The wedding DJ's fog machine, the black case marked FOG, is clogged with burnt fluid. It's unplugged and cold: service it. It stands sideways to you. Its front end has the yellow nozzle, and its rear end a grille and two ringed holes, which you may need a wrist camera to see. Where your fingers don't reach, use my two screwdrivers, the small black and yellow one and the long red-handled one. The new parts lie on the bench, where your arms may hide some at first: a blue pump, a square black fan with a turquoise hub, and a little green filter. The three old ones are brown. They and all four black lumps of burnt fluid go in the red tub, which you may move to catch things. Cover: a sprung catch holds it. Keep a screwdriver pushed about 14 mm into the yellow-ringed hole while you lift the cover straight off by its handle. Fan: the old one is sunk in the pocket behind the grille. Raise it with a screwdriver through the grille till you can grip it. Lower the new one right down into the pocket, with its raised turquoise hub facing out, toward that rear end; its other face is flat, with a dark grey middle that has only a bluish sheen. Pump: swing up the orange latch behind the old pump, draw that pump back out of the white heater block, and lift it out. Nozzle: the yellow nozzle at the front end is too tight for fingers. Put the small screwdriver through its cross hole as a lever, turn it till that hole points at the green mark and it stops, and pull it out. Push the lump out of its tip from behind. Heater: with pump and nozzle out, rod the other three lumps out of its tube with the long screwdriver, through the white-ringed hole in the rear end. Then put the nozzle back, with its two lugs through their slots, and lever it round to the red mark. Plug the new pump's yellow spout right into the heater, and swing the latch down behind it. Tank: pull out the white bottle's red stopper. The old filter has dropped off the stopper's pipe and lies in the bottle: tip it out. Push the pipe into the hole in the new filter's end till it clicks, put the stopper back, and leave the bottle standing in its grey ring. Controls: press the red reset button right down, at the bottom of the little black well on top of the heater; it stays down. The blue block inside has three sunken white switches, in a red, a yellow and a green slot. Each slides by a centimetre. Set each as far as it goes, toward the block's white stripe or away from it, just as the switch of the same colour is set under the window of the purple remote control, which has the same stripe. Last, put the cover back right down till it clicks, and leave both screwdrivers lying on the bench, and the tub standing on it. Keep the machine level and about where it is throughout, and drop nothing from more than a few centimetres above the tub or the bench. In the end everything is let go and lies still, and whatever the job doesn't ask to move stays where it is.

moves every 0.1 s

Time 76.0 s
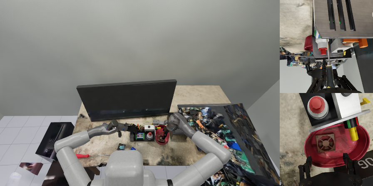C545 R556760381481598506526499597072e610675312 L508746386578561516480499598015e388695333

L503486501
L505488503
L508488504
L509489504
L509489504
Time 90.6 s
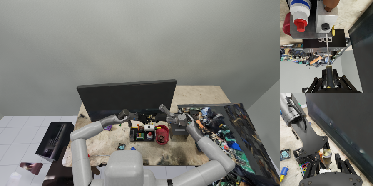C545 R526719402416540537540499592035e615685304 L528733402579559517480498598015e409690345

R492505504
R495503502500501500466
R498502501500501500466
R499501499500500500478
R501501500500500500482
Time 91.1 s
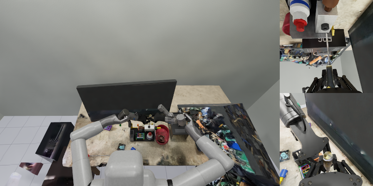C545 R524720402416540538541499591020e615685305 L528733402579559518480498598015e409690345

R501501500500500500482 L500500499499500500518
R501501500500500500482 L500500499499500500518
L500500499500500500515
hold
L497497500
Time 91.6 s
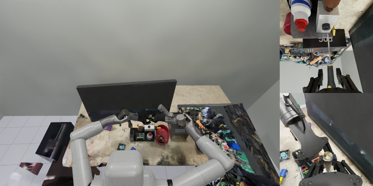C545 R524720402416540538541499591020e615685305 L528733402579559517480499598031e409690345

L495494499
L496494499
L496494498
L495494498
L496493499
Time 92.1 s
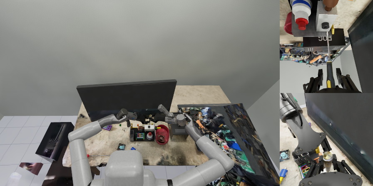C545 R524720402416540538541499591020e615685305 L526731401578559517479498598031e407689344

L496494499500500500506
L496494498500500500506
L496494499
L497495499
L497496499
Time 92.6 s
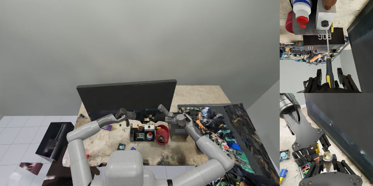C545 R524720402416540538541499591020e615685305 L524729401578559518479498598037e406688343

L497496498
L498495498
L498495499
L497496499
L498497499
